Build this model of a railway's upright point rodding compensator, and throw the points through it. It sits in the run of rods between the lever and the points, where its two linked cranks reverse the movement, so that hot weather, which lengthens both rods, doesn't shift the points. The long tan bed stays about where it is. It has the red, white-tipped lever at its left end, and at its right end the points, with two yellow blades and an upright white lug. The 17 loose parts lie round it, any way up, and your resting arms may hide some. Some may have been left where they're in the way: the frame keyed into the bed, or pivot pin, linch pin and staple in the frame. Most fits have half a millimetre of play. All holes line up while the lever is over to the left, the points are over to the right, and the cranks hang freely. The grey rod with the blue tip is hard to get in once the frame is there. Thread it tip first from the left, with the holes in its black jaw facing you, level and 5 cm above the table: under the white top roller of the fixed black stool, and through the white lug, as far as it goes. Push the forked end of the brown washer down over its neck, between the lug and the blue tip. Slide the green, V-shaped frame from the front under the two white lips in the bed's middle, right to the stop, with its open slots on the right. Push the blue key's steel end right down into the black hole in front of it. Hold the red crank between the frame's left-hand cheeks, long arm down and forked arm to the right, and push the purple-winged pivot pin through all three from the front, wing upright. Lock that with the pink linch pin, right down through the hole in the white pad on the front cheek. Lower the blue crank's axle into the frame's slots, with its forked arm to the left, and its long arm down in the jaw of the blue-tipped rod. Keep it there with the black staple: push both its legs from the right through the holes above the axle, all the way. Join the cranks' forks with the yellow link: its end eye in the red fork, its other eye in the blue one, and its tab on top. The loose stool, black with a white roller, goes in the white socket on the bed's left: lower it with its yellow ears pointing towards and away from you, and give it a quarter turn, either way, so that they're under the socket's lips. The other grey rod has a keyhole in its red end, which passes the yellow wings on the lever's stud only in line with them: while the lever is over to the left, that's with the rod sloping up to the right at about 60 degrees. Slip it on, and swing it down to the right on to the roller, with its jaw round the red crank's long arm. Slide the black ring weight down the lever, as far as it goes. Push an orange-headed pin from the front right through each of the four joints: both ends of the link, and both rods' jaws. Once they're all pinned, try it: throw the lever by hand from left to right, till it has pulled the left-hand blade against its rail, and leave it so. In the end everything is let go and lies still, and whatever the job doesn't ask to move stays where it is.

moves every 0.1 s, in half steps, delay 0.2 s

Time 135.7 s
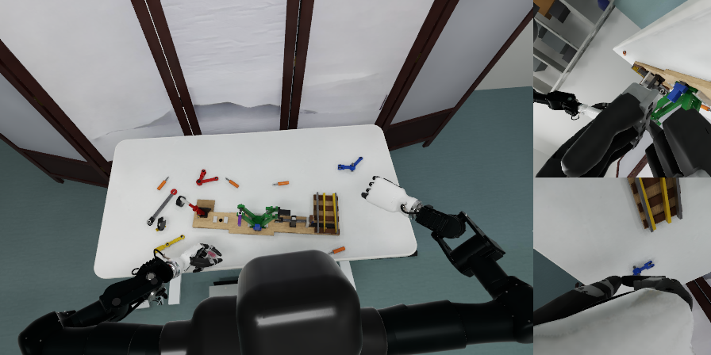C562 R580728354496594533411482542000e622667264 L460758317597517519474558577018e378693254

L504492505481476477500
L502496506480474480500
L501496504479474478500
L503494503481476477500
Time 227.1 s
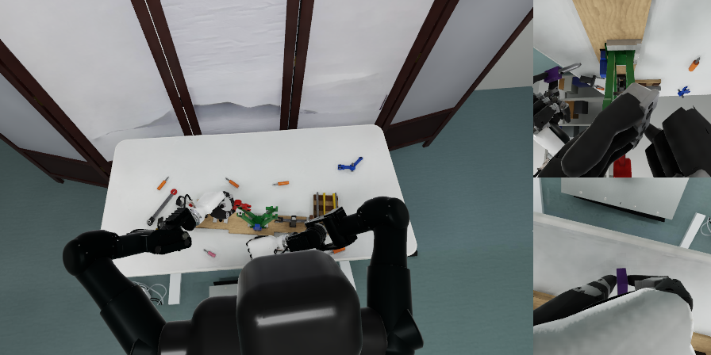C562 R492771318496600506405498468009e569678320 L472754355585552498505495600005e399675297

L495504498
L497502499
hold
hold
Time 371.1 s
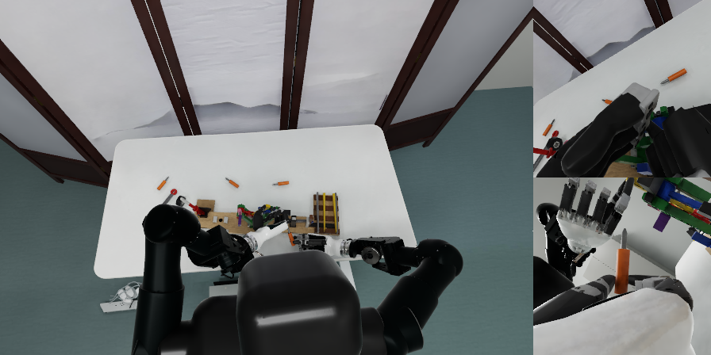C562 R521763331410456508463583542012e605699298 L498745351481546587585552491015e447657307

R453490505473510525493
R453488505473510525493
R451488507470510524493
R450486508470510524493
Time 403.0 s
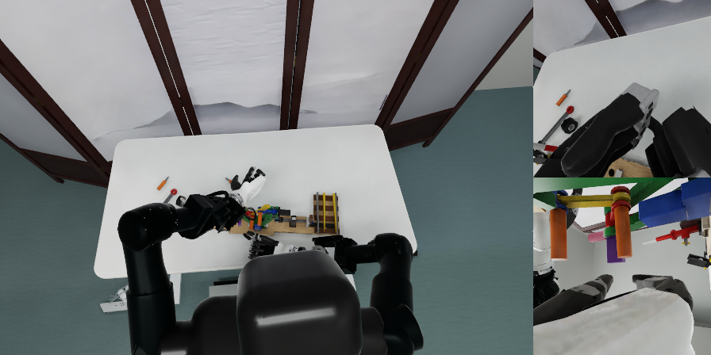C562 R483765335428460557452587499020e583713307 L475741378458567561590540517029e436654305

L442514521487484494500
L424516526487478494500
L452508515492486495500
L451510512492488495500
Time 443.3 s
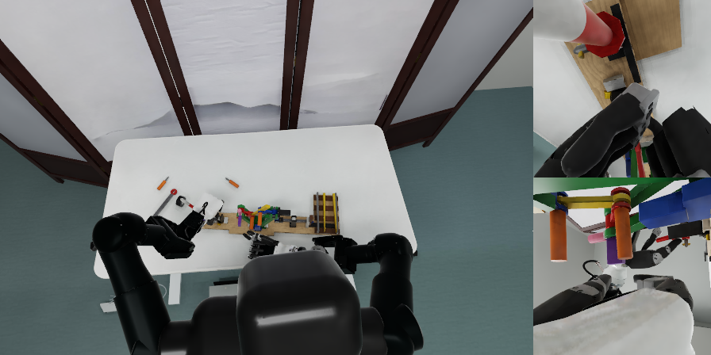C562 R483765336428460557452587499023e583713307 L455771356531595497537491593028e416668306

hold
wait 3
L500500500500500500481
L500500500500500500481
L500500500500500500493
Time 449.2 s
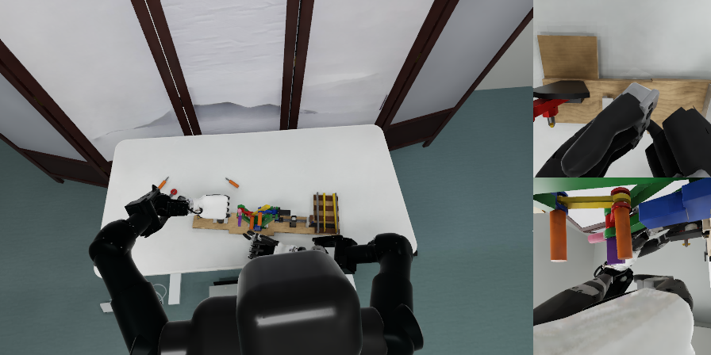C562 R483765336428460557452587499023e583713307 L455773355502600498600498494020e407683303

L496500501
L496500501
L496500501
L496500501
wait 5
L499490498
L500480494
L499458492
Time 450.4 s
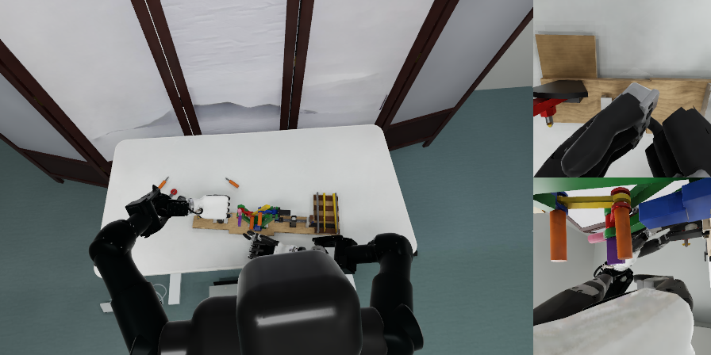C562 R483765336428460557452587499023e583713307 L455773354502600498600498494027e406681303

L500444489
L485444476501486497490e449464455
L470452460501472497490e431466434
L458466460499462496500
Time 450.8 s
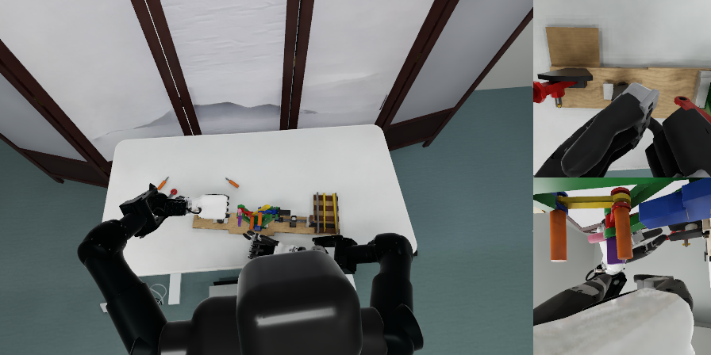C562 R483765336428460557452587499023e583713307 L455765352502600498600498496027e403677300

L460470472500462494500
L458476479501462496500
L458482484501460496500
L459486487500460494500
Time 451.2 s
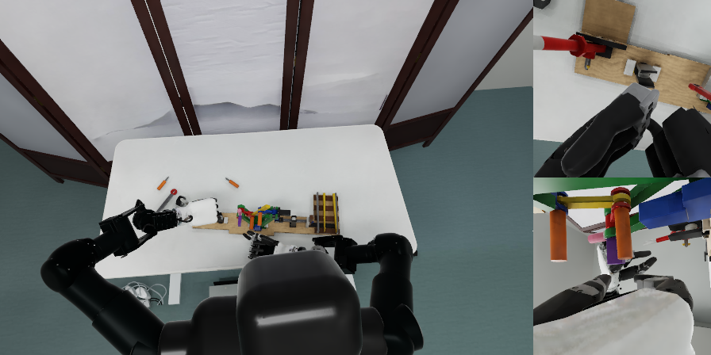C562 R483765336428460557452587499023e583713307 L448759345505600498598495521024e392671287

L457490488500462494500
L457494492501462496500
L455496493499462496500
L456500495499462496500
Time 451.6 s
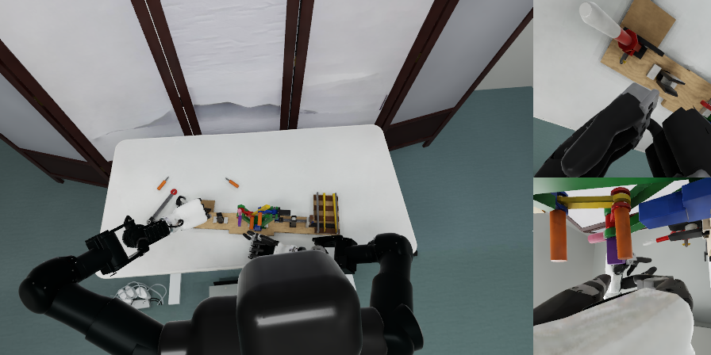C562 R483765336428460557452587499023e583713307 L440757343509600500588492548024e386669278

L457502499499462496500
L460506500498462494500e489512476
L458508501498462494500e491514480
L455514499496462495500
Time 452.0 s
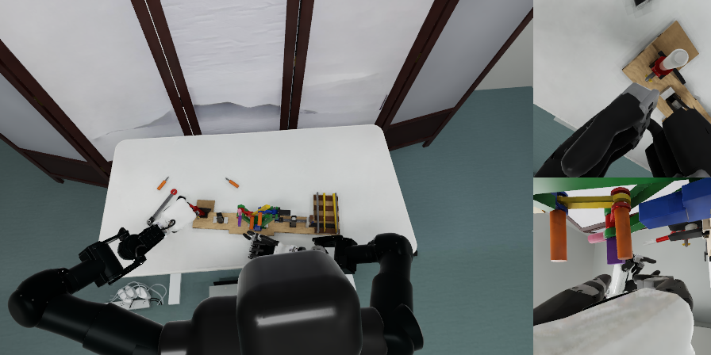C562 R483765336428460557452587499023e583713307 L431756344512599503571490570024e383669272

L459512504499462496500
L463512509501462496500
L463514509498464494500
L466516511498464494500
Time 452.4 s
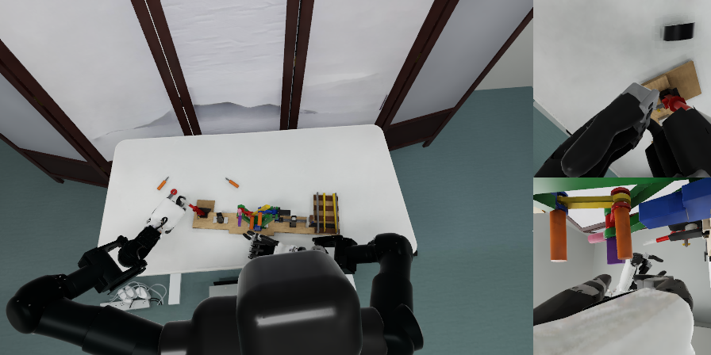C562 R483765336428460557452587499023e583713307 L421758346514599507543488589024e382672270

L464516513499464496500
L469518514499464496500
L468516518499464496500
L470518517498464494500
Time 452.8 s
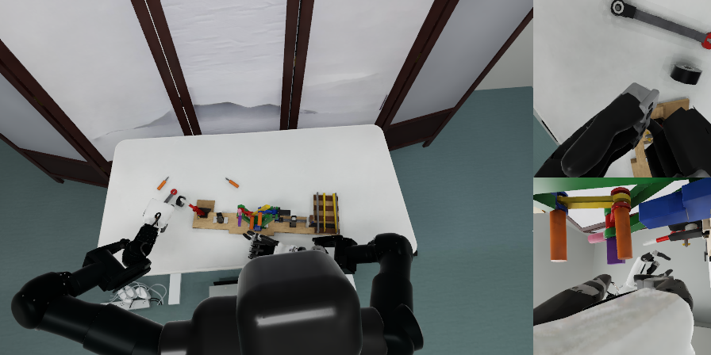C562 R483765336428460557452587499023e583713307 L413761348515598509520488597024e383673272

L471518519501464496500e506526521
L473518519501464496500e514510531
L468524512496464495500
L493498526504482501500e573432588
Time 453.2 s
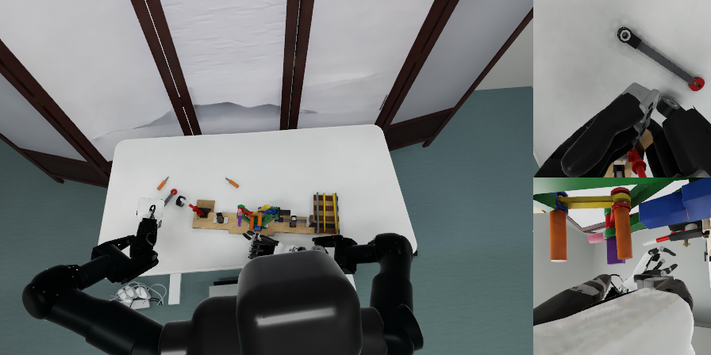C562 R483765336428460557452587499023e583713307 L405765352515598513492488599024e385675278

L496478546510482503500e576448579
L490490542506472498500
L489504534503468497500
L486512524501464497500e556502548
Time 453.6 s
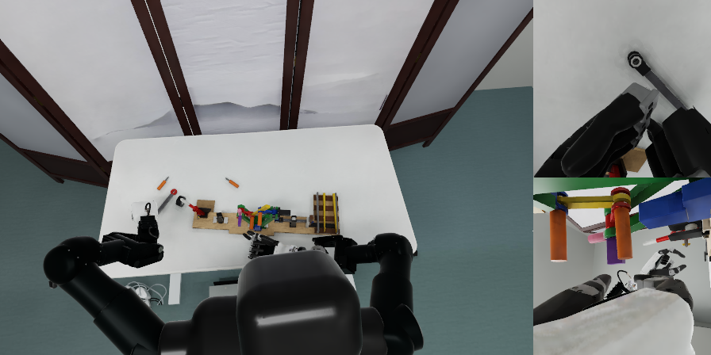C562 R483765336428460557452587499023e583713307 L399768355514598516467490594024e398668293

L489512523499466498500
L492510524501468497500
L490512519501468496500
L493514515499470496500
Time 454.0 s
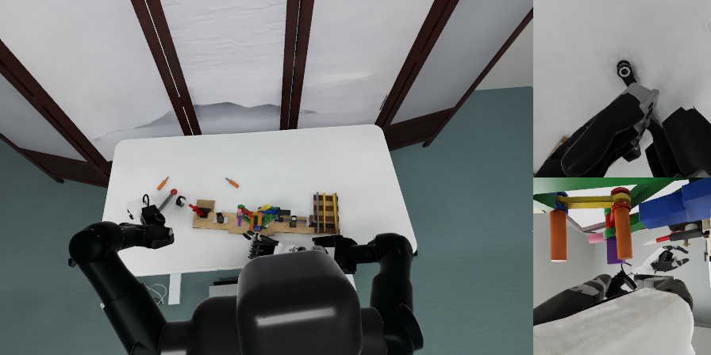C562 R483765336428460557452587499023e583713307 L395770359512597519445491583024e406668300

L496510512499480498500e541508523
L500508511500482500500
L501506515501478497500
L502508510499478496500
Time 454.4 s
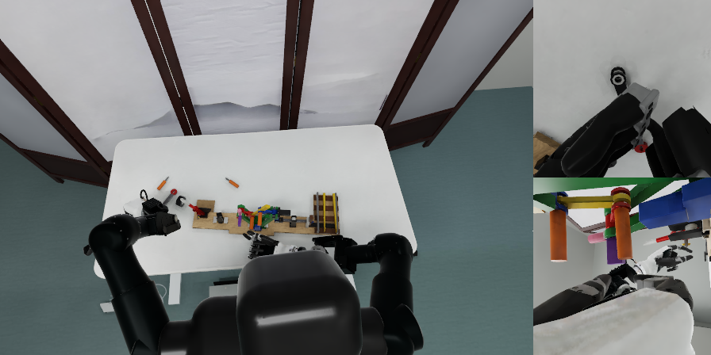C562 R483765336428460557452587499023e583713307 L391773361510597521428493569024e414671305

L507510506499476498500e553512523
L514510510499474498500
L522506513499486498500
L514504508
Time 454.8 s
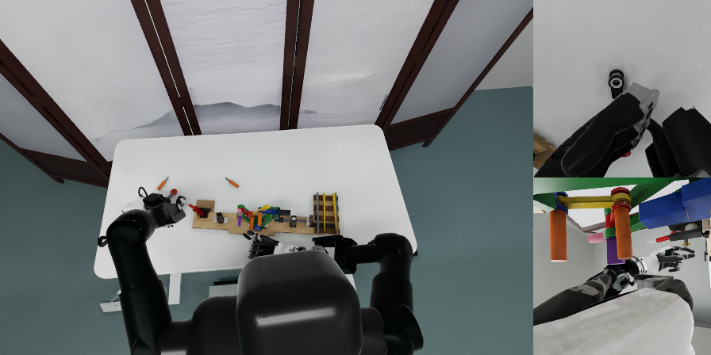C562 R483765336428460557452587499023e583713307 L390775362508597522416495553024e420673309

L505504502
hold
hold
hold
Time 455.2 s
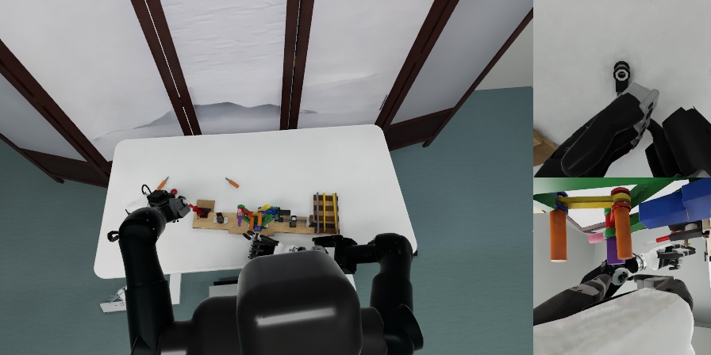C562 R483765336428460557452587499023e583713307 L392775363508597523414495550024e425675311

hold
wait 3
L500510500
L499520498
L501524497
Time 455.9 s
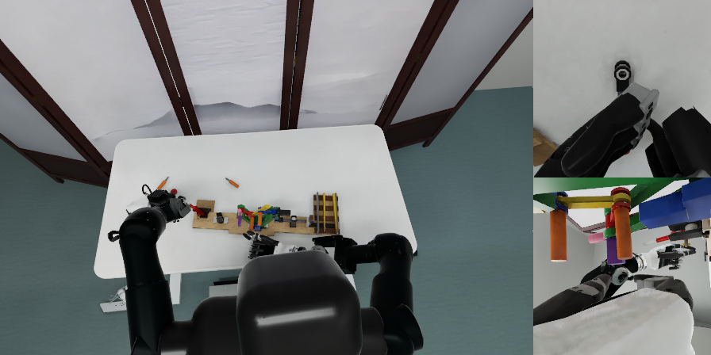C562 R483765336428460557452587499023e583713307 L392775363508597523414495550024e425675311

L502522499e524518508
L503520501e531516508
L508516504
L505514502
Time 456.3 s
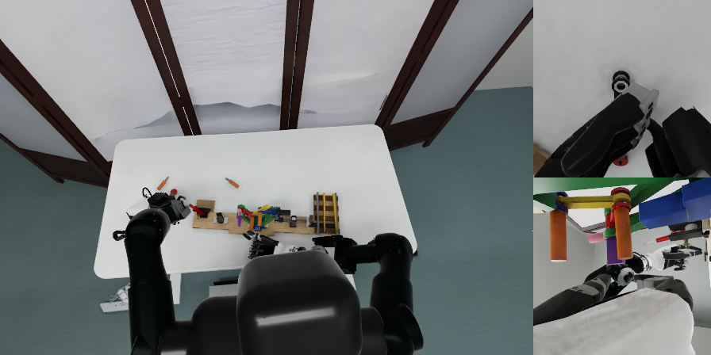C562 R483765336428460557452587499023e583713307 L391780363508597523413495549023e427678311

L500514500
L500514500
L502514499e520512503
L503508501e520508503
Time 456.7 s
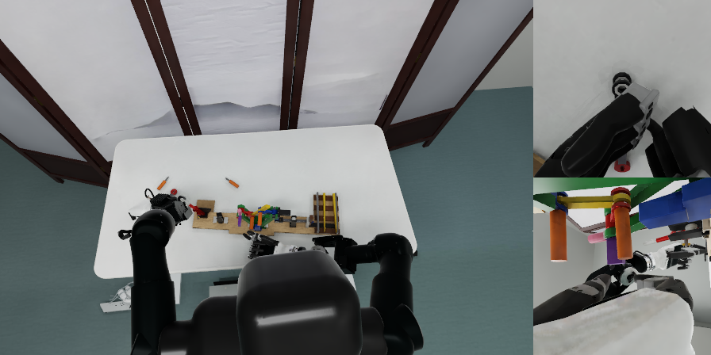C562 R483765336428460557452587499023e583713307 L392783363507597522414495550023e429681312

L508502504
hold
hold
L500500500502500499480
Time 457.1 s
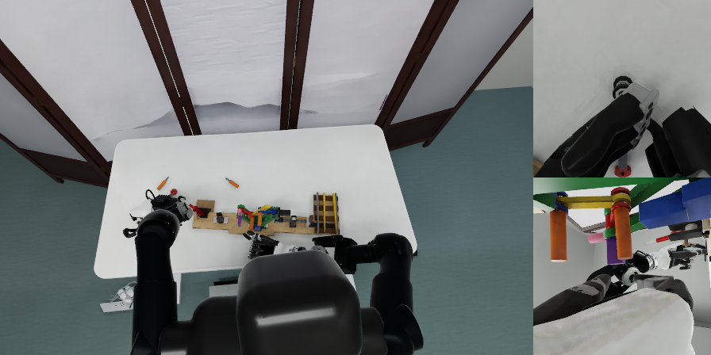C562 R483765336428460557452587499023e583713307 L392784363508597522413495550023e432682313

L500500500502500499480
L500500500500500500495
L500498500500500500495
L500498500500500500495
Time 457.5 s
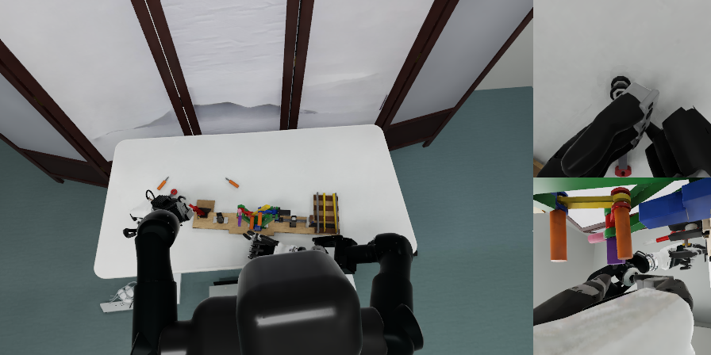C562 R483765336428460557452587499023e583713307 L392784363508597523414495550011e432682313

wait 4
L498482501
L498466501
L499454503
L499454503
L499472503
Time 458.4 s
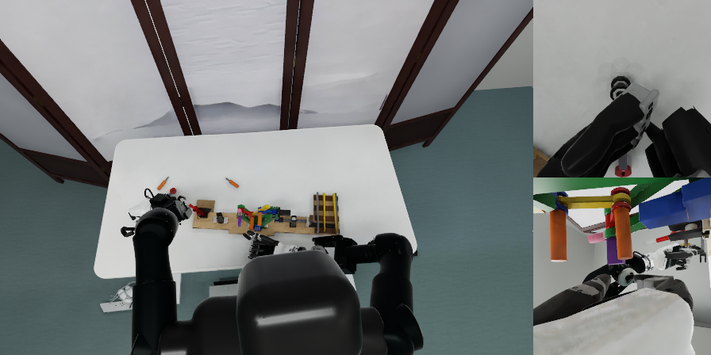C562 R483765336428460557452587499023e583713307 L392780363508597523414495550011e432679312

L499490503e511494500
Le511500502
L505500502
hold
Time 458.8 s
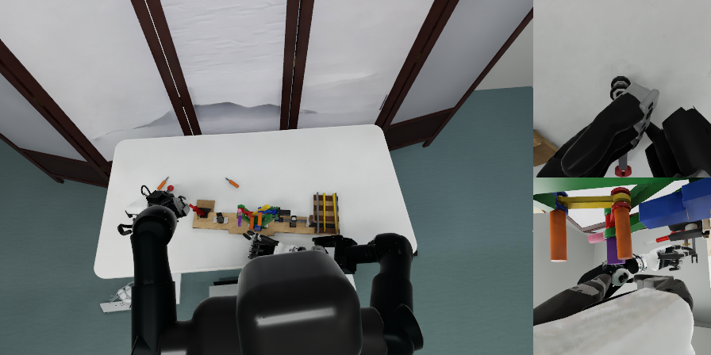C562 R483765336428460557452587499024e584713307 L392775363508597523413495550011e432674312

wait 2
R528492496491508505500 L505496485500494494495
R557486494483514513500 L511490471500486487495
R563490496483514511500 L509488471500486487495
R565488502483514511500 L510490479501484485495
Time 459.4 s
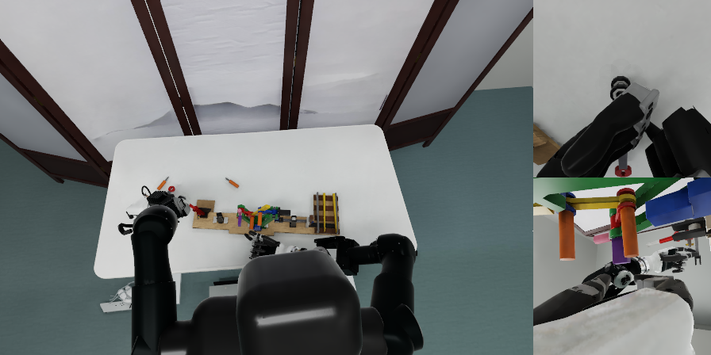C562 R486763335431460560449586497024e586712306 L393775361510597522412498548011e432673312

R568480505481516513500 L512492481501478480495
R564486506483514511500 L509492484500480483495e501482496
R563486509483514511500 L513494483500480483495e508484497
R568482511481516513500 L522494485499482481495
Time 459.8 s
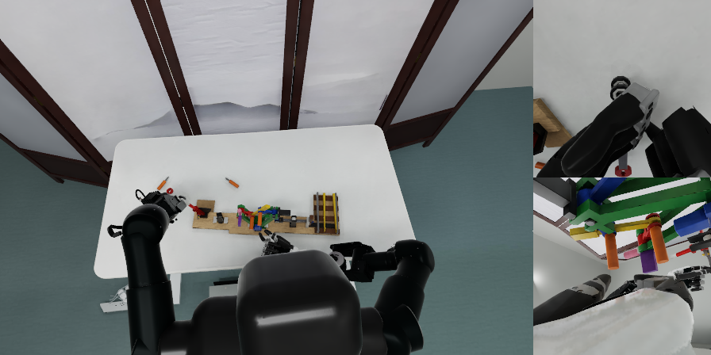C562 R499760334441463572441580492024e596710301 L395773356518595524407509536011e429668310

R561484510483514513500 L519494487500484483495
R562484513483514511500 L514494486500480483495
R568480516481516513500e535466481 L519496482499478479495e496486495
R562482513484514510500 L516496486500482483495e503488497
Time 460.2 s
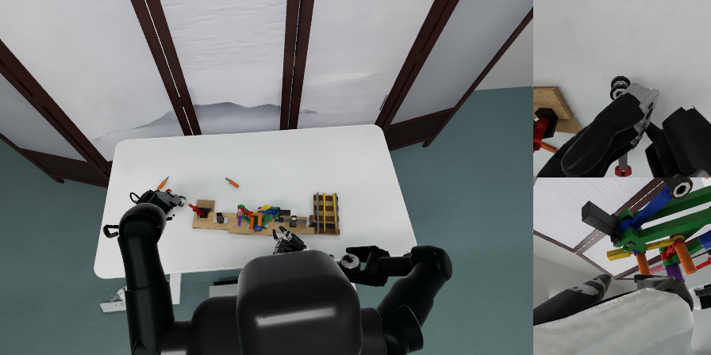C562 R511756336453470583431572487024e605705295 L399772352528592527405523522011e429664309

R559480515484514510500 L517494487501484485495
R564476519483516513500 L520496484501480480495
R561480514484514510500 L516496486499480481495
R561482516483514511500 L520496484499480481495e496492495
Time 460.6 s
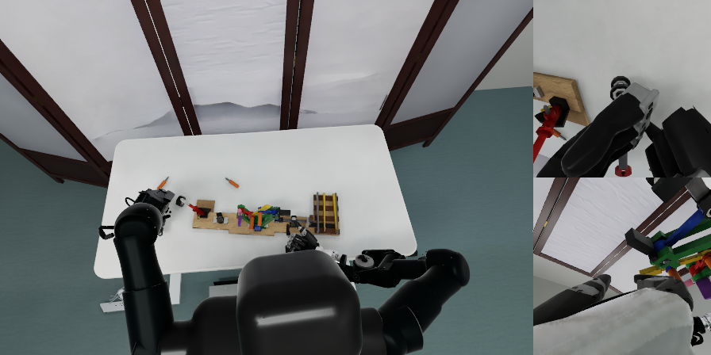C562 R522752338464476590425564486024e610700292 L403772350535588531406534510011e428662308

R566480518481514513500 L524496485501478480495e501490496
R561482516484514510500 L522496485501484485495
R561482516484514510500 L522496485500482483495
R564478517481514513500 L526496484499480479495
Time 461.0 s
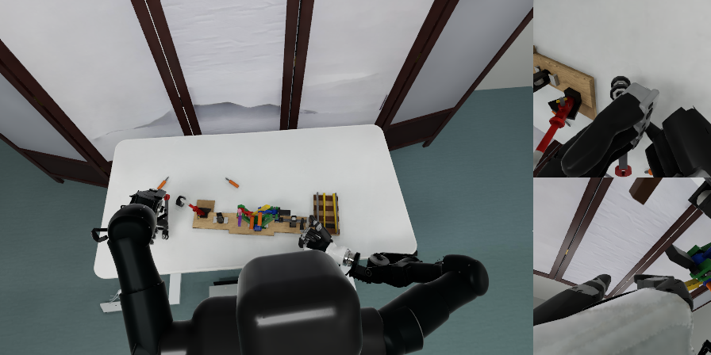C562 R534748341475485596418555487024e615693286 L407771346542583537411546497011e425660307

R561482516484514510500 L522498484499482481495
R561482516484514510500 L524498485500480483495e493492494
R564480519481516513500 L528496483499478481495e496492495
R559480517484514510500 L525496487500482483495
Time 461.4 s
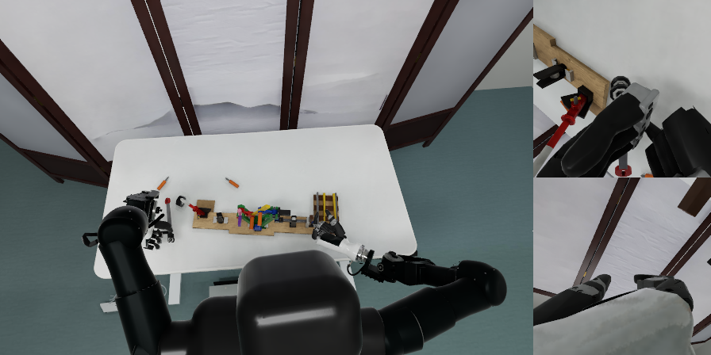C562 R545744344485496599412546489024e619687281 L412771343547577542419557485011e422658305

R561482516484512510500 L521496488500482483495
R566478518481514513500 L525496487499480479495
R562480518484514510500 L523496487499482481495
R562480518486514509500 L521498488499480481495
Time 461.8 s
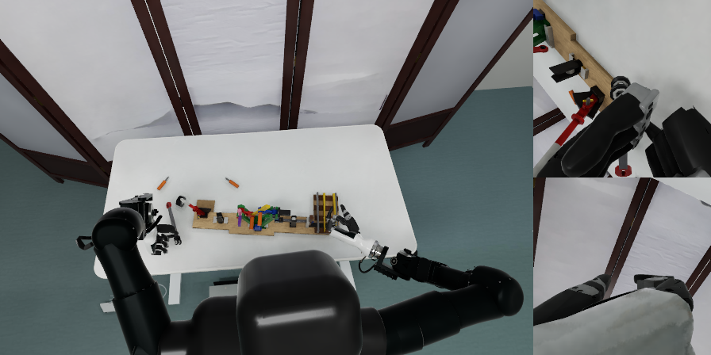C562 R557740347495509599407535492024e621680275 L417770340551571549430567475011e419657303

R568480518483516513500 L526498488501478478495
R563480515484514510500 L521498488499480481495e487500494
R567492508482514509500 L522498485498480482495e487500494
R570488511481516511500 L527498486499480481495
